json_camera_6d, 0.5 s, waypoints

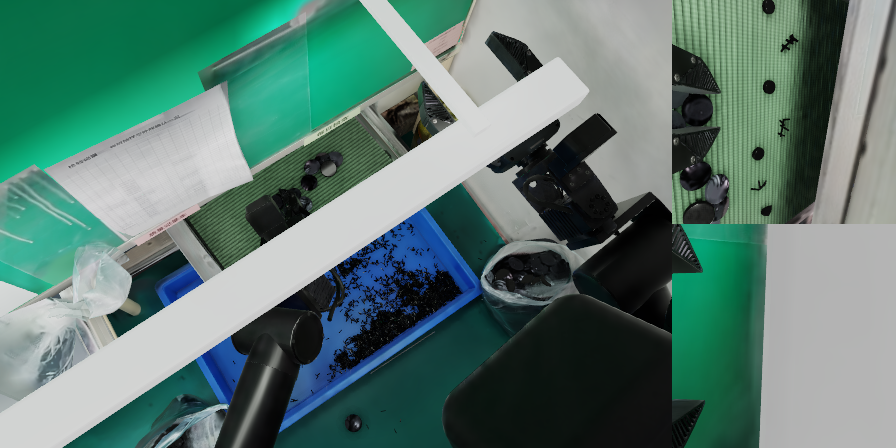R 136 -210 701, -60 -79 11, 80 -59 13, 103. L -113 -42 1079, -27 -53 80, 86 -52 -5, 31. Camera 1214, 0 -30 -95
{"right": {"position": [0.136, -0.210, 0.701], "rotation": [0.043, -0.168, -0.985, 0.799, -0.587, 0.135], "gripper": 0.103}, "left": {"position": [-0.113, -0.042, 1.079], "rotation": [-0.440, -0.672, -0.596, 0.855, -0.516, -0.051], "gripper": 0.031}}

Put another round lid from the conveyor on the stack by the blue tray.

{"right": {"position": [0.136, -0.210, 0.701], "rotation": [0.042, -0.170, -0.985, 0.798, -0.587, 0.135], "gripper": 0.103}, "left": {"position": [-0.110, -0.043, 1.071], "rotation": [-0.440, -0.672, -0.596, 0.855, -0.516, -0.050], "gripper": 0.026}}
